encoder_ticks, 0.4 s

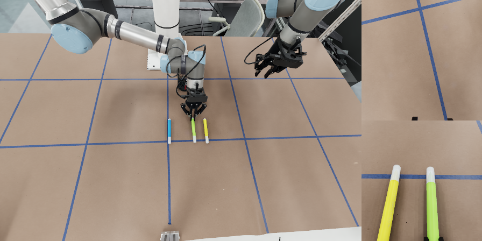R joints 16 -27 59 -72 67 78, 480 126 16, 56 -1 -83, 0 -100 1, 15. L joints -49 -88 -131 -87 -122 -39, 365 427 217, 0 0 -100, -24 -97 0, 41. Camera 802 9 703, -41 7 -91, 6 100 5
2230,1735,2720,1228,2805,2936,15,1495,1042,562,1064,663,1603,41

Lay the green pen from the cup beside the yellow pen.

2230,1736,2723,1224,2805,2937,40,1495,1042,562,1064,663,1603,41
